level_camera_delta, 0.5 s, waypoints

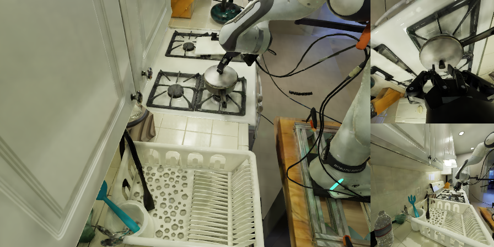R 166 723 969, -27 94 23, -53 6 -85, 43. Camera 852, 0 75 66, 100 0 0

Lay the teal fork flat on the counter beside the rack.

R478452404494504498499
